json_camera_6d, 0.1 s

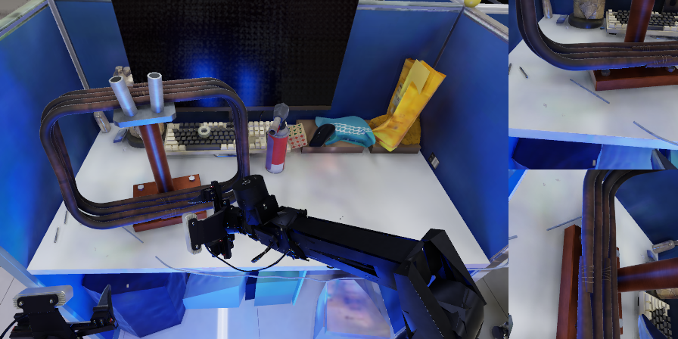R -132 113 671, -84 7 54, -15 -98 -10, 78. L -329 235 566, -7 -52 85, 100 -7 4, 88. Camera 719, 4 -70 -72
{"right": {"position": [-0.132, 0.113, 0.671], "rotation": [-0.523, 0.168, -0.836, -0.151, -0.983, -0.103], "gripper": 0.078}, "left": {"position": [-0.329, 0.235, 0.566], "rotation": [-0.037, -0.854, -0.519, 0.997, -0.067, 0.039], "gripper": 0.088}}

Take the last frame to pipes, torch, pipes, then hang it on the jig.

{"right": {"position": [-0.108, 0.091, 0.647], "rotation": [-0.527, 0.144, -0.838, -0.126, -0.988, -0.091], "gripper": 0.088}, "left": {"position": [-0.329, 0.235, 0.566], "rotation": [-0.036, -0.854, -0.519, 0.997, -0.066, 0.039], "gripper": 0.088}}
